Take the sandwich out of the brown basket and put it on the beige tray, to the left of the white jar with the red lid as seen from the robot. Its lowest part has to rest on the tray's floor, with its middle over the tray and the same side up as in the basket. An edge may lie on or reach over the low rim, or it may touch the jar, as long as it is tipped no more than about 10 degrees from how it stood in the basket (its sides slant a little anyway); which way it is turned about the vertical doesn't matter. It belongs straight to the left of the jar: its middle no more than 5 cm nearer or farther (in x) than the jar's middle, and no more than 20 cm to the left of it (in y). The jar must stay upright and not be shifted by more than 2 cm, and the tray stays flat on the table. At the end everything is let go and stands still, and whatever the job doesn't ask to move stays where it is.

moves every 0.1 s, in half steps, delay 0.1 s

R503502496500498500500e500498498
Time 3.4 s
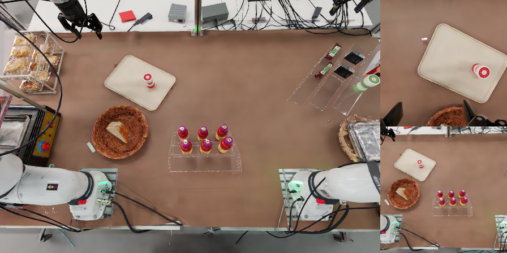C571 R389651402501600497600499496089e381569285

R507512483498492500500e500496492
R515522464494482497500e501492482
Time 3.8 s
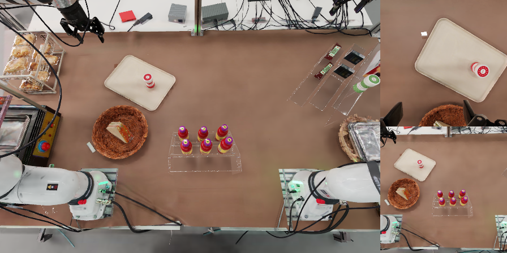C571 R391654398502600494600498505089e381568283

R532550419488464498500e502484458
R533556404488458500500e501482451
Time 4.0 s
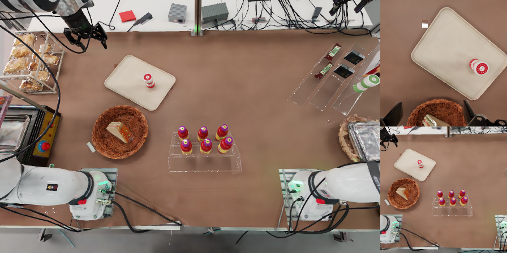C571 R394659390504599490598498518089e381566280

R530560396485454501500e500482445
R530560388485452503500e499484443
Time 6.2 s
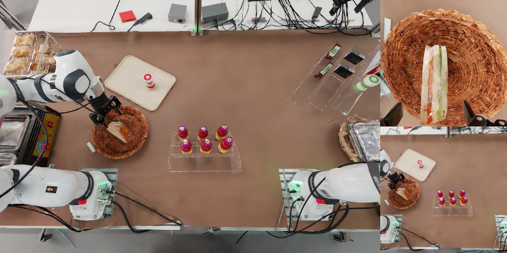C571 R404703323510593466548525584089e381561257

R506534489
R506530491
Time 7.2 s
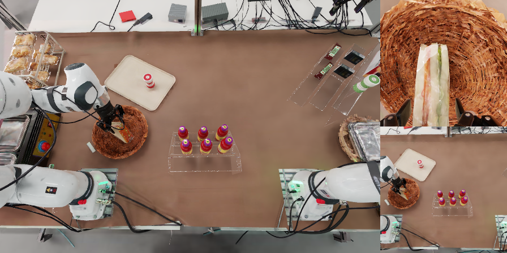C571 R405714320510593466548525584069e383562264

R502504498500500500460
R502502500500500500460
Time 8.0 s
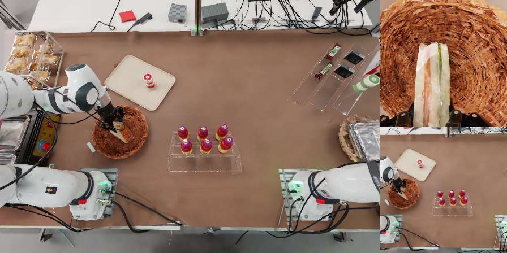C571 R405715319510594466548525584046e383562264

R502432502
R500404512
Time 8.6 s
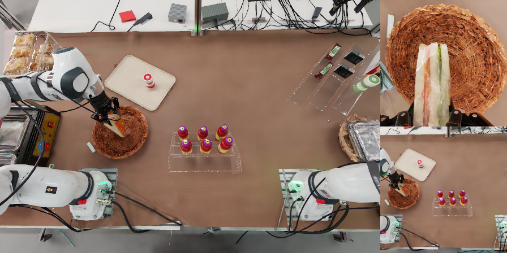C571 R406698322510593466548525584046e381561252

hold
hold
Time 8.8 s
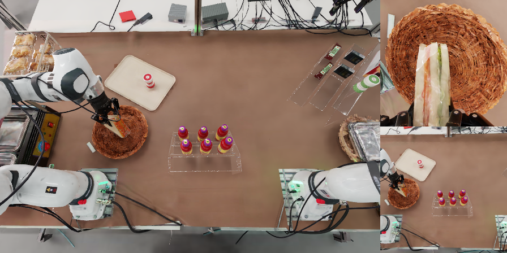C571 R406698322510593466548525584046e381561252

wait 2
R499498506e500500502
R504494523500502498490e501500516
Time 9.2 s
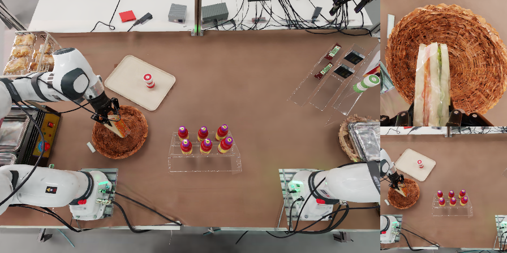C571 R406698323510594466548525584046e381561252

R507490546500506498490e505502540
R513490572498510500490e510506567
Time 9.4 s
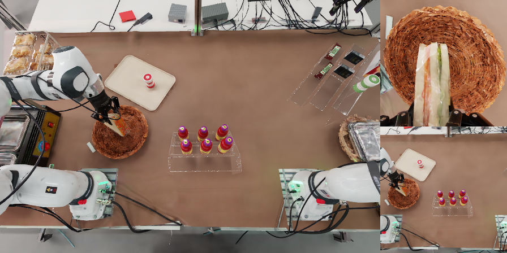C571 R406697325510594467549524584046e381561254

R517492591498514500490e512512586
R520494606498516500490e514518598
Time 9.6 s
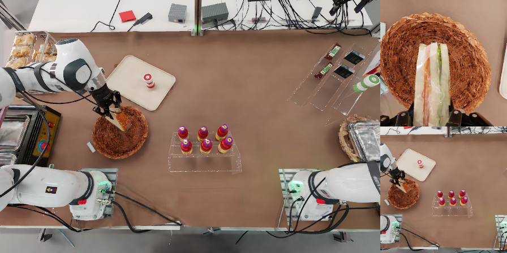C571 R408696336509594466554524581045e382562263

R519498614498516500490e513526602
R515502621498516500490e514536607
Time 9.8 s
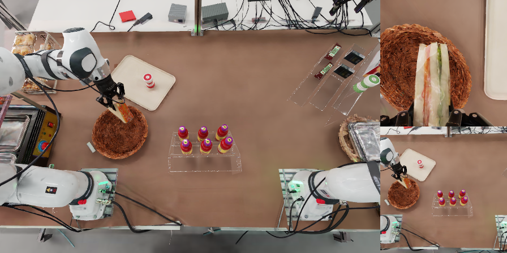C571 R410695344507594466557524578045e383564271

R515510625498516500490e513546611
R511520622498516500490e514554609
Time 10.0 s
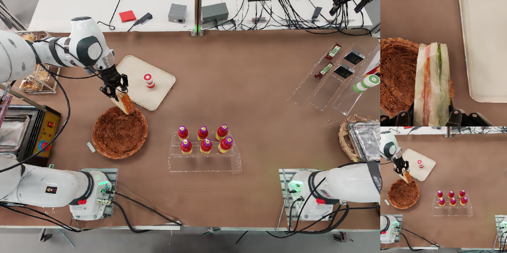C571 R411696360505594465563524574045e385569284

R510526618498514500490e513562602
R505532611500514500490e513566594
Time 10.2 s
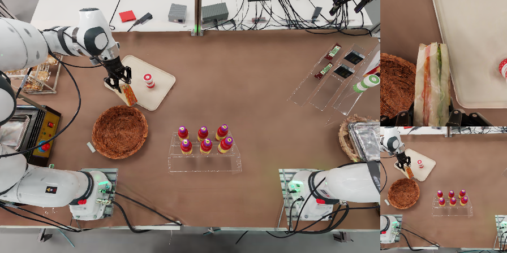C571 R413699372503594465567524571045e386575295

R501534600500514502490e512568584
R500534586500512502490e510568573
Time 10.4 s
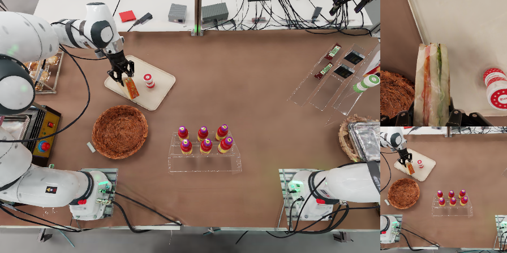C571 R413702380502594465569524568045e387580301

R498534573498510502490e508564563
R497530558498508502490e507556550
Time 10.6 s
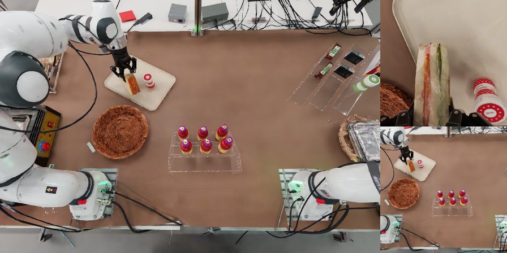C571 R413706391499594465572525564045e388588310

R496522540e503542535
R497512524e503524519
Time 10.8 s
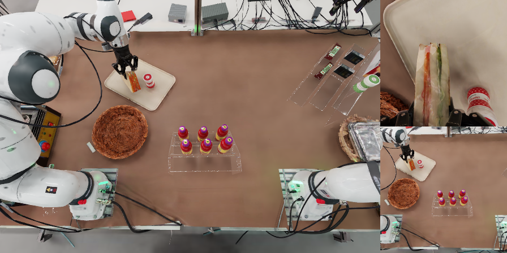C571 R412709394498593464573525563045e389592313

R498502508e501506504
hold
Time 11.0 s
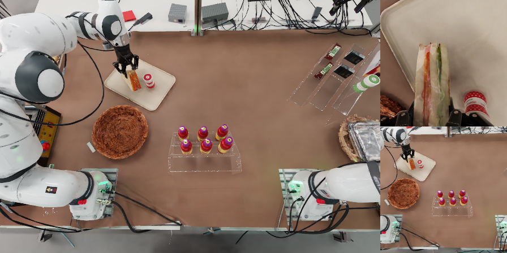C571 R412710396498593464573525563045e389594315

hold
hold
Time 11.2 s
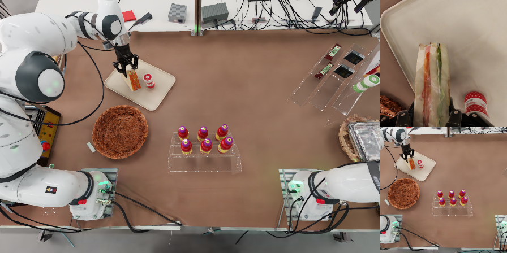C571 R412710396498593464573526563045e389594315

hold
hold
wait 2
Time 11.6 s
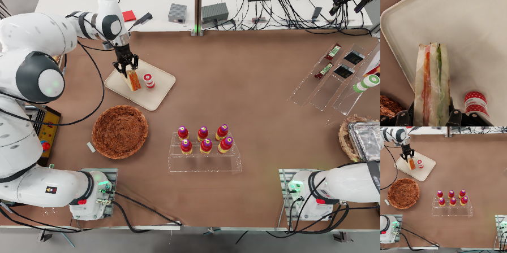C571 R412710396498593464573525563045e389594315

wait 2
R502516500500502500490
R502528500
R502528500
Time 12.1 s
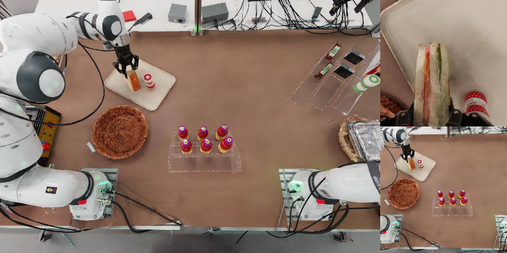C571 R412712396498593464574526562045e389595315

R498518502
R498510502
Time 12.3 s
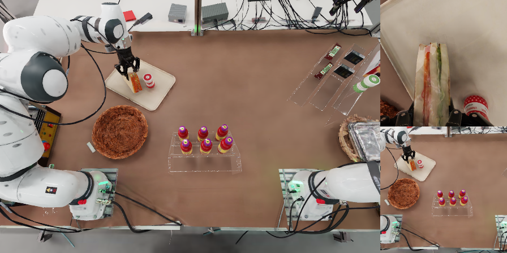C571 R412714396498593464574526562045e390596316

R498516500
R500520500
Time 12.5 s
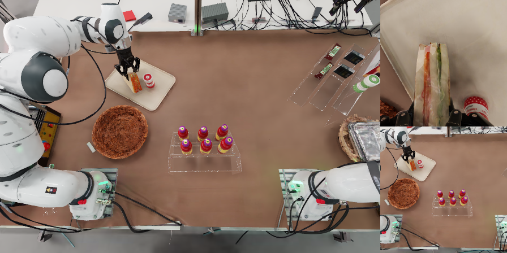C571 R412715396498593464574526562045e390596316

R500512502
R500508502
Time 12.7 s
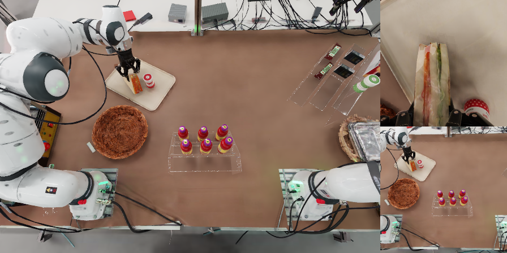C571 R412717396498593464574526562045e390597317

R498510502
R498512502
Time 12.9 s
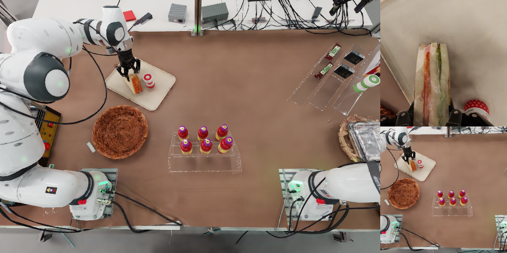C571 R412718396498593464574525562045e390597317

R500508502
hold
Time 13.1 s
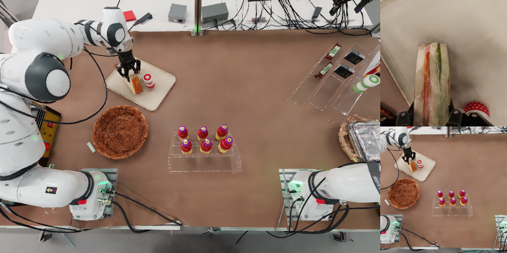C571 R412719396498593464574526562045e390598317

hold
hold
R500500502502502500540
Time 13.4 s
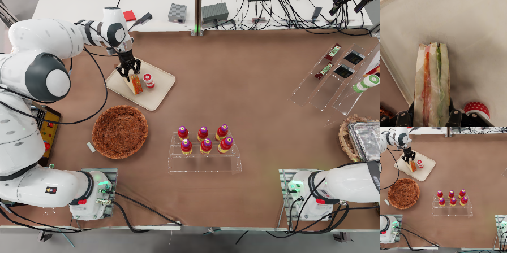C571 R412719396498593464574526562045e390598317

R500500502502502500540
R500500500502500500540
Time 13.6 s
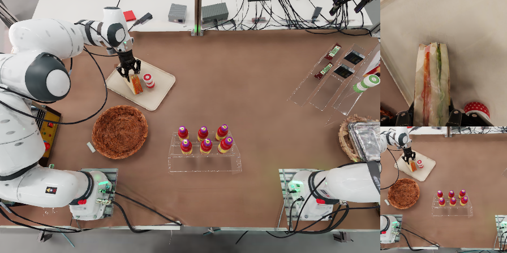C571 R412719397498594465574525562054e390598317

R499498496498500500535
R507462503500500500526
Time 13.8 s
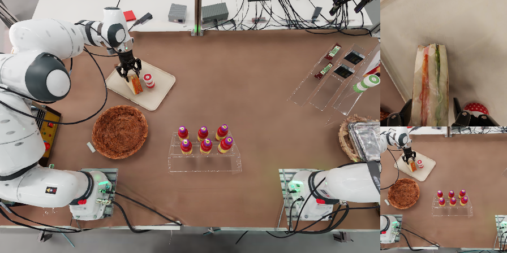C571 R412719396497594465574525562072e390598317

R514426511500500498517
R522394514500500500508
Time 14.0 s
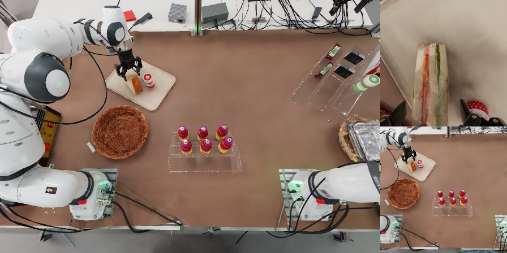C571 R414712398498594465574524562089e390596316

R520392514
R520410514
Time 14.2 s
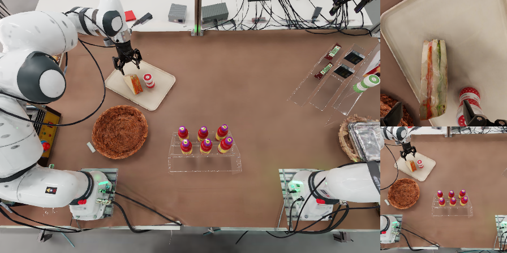C571 R416701399498594465574525562089e390594314

R518422512
R509460504
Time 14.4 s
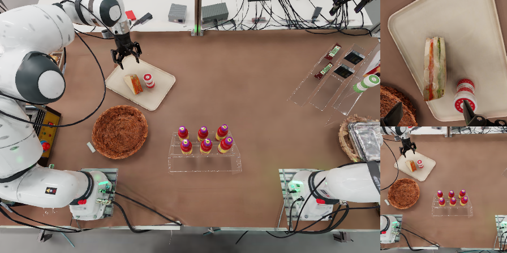C571 R417692400498594465574525562089e391593314

R504490501
R500508498
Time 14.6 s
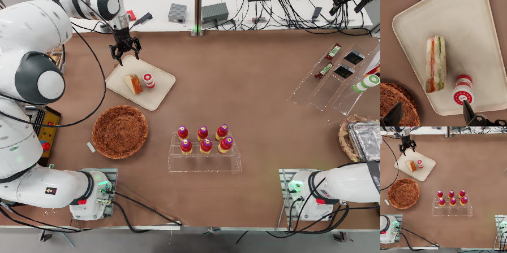C571 R418690401497594465574525562089e391593314

R500504500
hold
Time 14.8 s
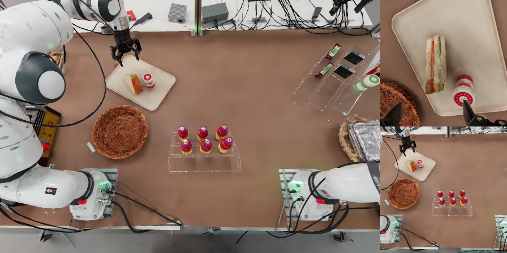C571 R418691401497594465574525562089e391593314

hold
hold
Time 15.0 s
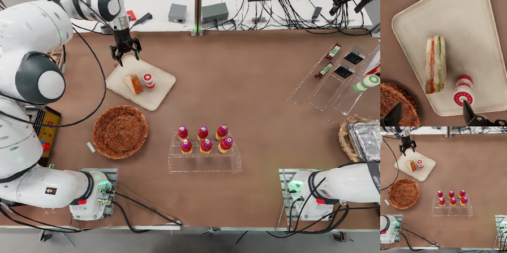C571 R418691401498594465574525562089e391593314

hold
hold
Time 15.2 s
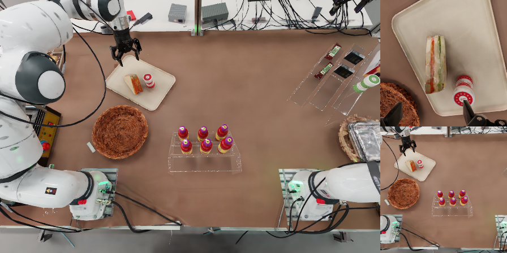C571 R418691400498594465574525562089e391593314

hold
hold
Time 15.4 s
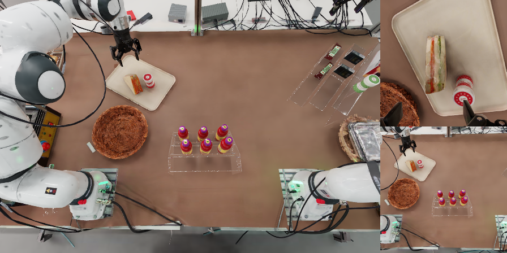C571 R418691400498594465574525562089e391593314

hold
hold
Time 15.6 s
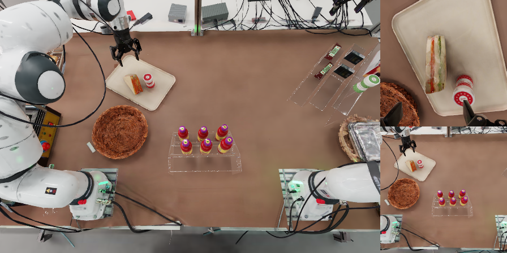C571 R418691400498594465574525562089e391593314

hold
hold
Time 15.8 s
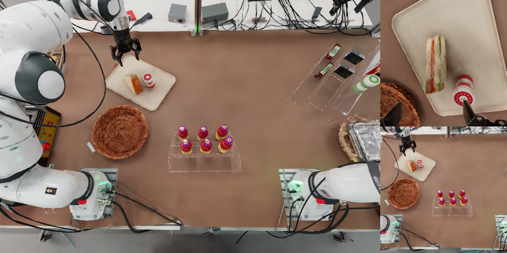C571 R418691400498594465574525562089e391593314

hold
hold
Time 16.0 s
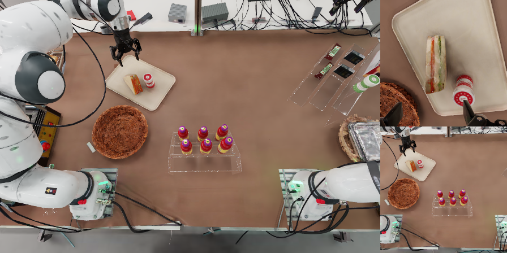C571 R418691400498594465574525562089e391593314

done
